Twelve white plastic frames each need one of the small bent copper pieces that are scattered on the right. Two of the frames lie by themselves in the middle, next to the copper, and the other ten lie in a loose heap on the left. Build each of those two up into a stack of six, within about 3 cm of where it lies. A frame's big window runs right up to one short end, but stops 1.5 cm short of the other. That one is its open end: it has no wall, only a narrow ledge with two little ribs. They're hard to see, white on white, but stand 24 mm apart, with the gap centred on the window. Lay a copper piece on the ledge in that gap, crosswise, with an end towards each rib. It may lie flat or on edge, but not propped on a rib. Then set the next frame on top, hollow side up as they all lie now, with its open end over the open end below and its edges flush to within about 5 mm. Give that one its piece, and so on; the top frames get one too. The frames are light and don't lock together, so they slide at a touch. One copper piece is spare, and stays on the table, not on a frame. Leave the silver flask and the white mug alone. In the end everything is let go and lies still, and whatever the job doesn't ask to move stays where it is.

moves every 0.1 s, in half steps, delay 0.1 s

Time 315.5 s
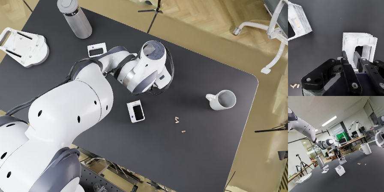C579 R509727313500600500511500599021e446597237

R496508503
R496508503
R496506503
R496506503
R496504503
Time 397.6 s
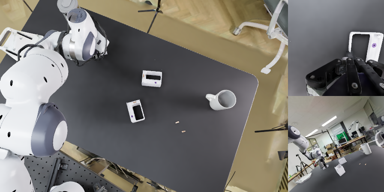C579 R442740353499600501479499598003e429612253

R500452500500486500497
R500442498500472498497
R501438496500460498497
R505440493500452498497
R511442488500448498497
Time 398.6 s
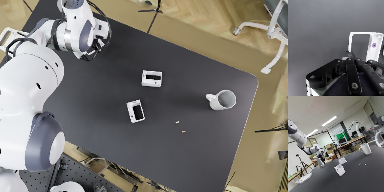C579 R445721353498600501434498575003e433603247

R559492472499444496497
R559498472499442494497
R559502474501442494497
R557502474501444496497
R557500474501444496497
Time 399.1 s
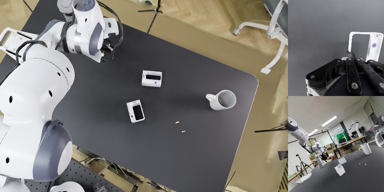C579 R456720348498600500412498547003e438600244

R557500476501444496497
R558500478501444496497
R558500478503444495497
R558500478503442494497
R560500478503442494497
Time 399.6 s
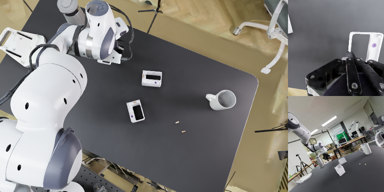C579 R465720344497600500402497517003e443600241

R558500480503442494497
R558500482503444495497
R558500482503444495497
R558502482503444495497
R558502482503444495497
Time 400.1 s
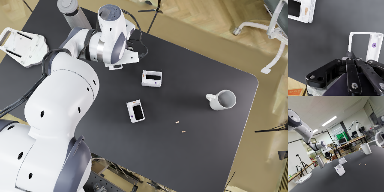C579 R476720339498600499402497479003e449599238

R558502484503444495497
R558504484503444495497
R558504484501444496497
R558506484501444496497
R559508486501442496497
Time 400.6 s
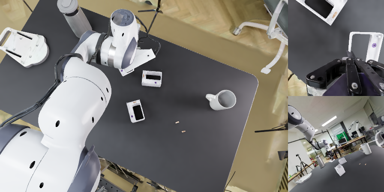C579 R486719335498600499416498446003e454599235

R559510488501442496497
R559512488501444496497
R561512490501444496497
R561512492502444498497
R561512492502444498497
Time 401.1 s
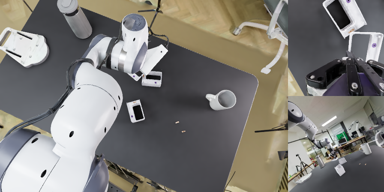C579 R496719330499600499440498420003e459599231

R562512496502444498497
R562512498502448498497
R549512505504460497497
R544514508504466497497
R538514511504470497497
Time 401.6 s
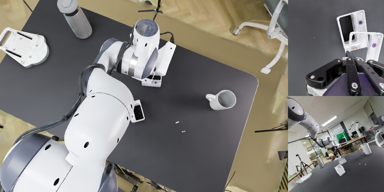C579 R505719326499600499466498406003e463600229

R536514511502472498497
R534514511502474498497
R530512514502480498497
R528516514504482497497
R528520514504480497497
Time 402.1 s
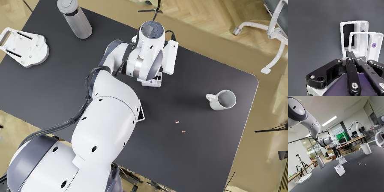C579 R508720325499600499480498402003e465601228

R528524512504478497497
R524522515504482497497
R521518517504488497497
R517514522504494497497
R515512522
